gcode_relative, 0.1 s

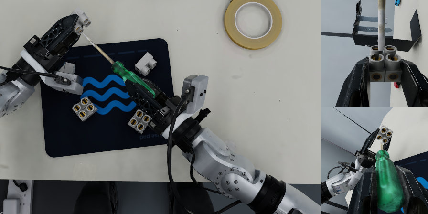R 269 20 110, 71 70 -6, 37 -44 -81, 23. L 379 123 97, 72 -69 7, 2 -9 -100, 32. Camera 143 4 728, 14 -4 -99, -1 -100 4

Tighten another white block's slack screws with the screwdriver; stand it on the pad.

T1 G91 G1 X0.9 Y0.0 Z-2.6 A-2.3 B-2.5 C0.2 S0.0
T2 G91 G1 X0.0 Y0.0 Z0.0 A0.0 B0.0 C0.0 S0.0
